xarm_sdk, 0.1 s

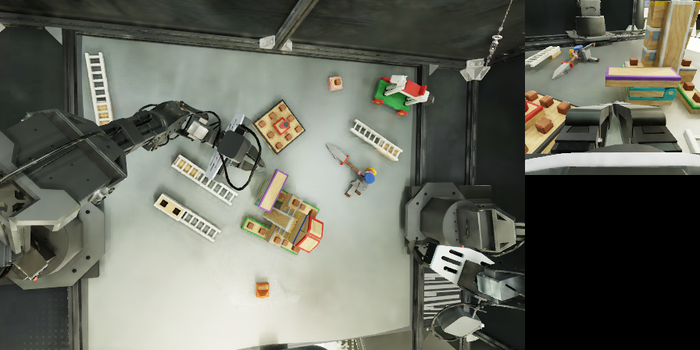R -26 -274 195, -1 0 -100, -34 -94 0, 49. L 142 36 36, -44 -86 -26, -89 45 1, 0. Camera 144 198 711, -3 -24 -97, 1 -97 24
right.set_servo_cartesian([-26.0, -273.8, 194.9, 179.8, 0.7, -20.1])
right.set_gripper_position(764)
left.set_servo_cartesian([141.8, 35.6, 36.4, 177.4, -74.6, -114.3])
left.set_gripper_position(0)

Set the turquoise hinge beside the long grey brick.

right.set_servo_cartesian([-26.3, -273.6, 194.6, 179.7, 0.7, -20.0])
right.set_gripper_position(783)
left.set_servo_cartesian([141.1, 33.8, 36.2, 177.5, -74.8, -114.4])
